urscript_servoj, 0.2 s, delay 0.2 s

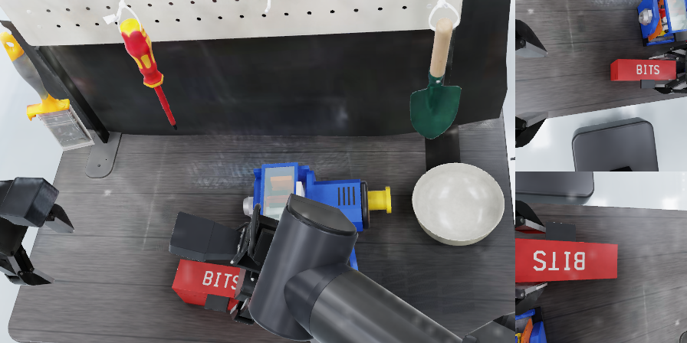R joints -40 -17 72 -70 -7 37 40, 434 11 45, 4 44 -90, 100 -9 0, 60. L joints -55 58 -81 -99 6 28 -59, 428 247 168, -2 -26 -96, -100 9 0, 66. Camera 154 -200 856, 49 23 -84, 12 -97 -19
servoj([-0.6956, -0.2913, 1.2651, -1.2205, -0.1262, 0.6507, 0.6995]) # right
rq_move(112) # right
servoj([-0.9542, 1.0097, -1.4098, -1.7352, 0.1030, 0.4816, -1.0343]) # left
rq_move(98) # left

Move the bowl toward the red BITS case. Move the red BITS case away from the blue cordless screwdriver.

servoj([-0.7137, -0.4114, 1.2404, -1.4480, -0.1525, 0.7761, 0.7312]) # right
rq_move(110) # right
rq_move(97) # left
